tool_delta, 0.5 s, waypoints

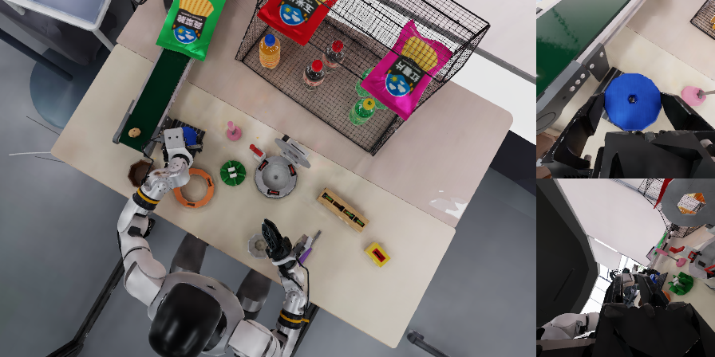R -5 1089 -17, -46 -30 84, 25 86 44, 19. L -244 1208 230, -4 72 70, 99 -6 12, 77. Camera 1268, 0 100 9, 100 0 0

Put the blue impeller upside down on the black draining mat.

R500500500500500500501 L506483508510501500459
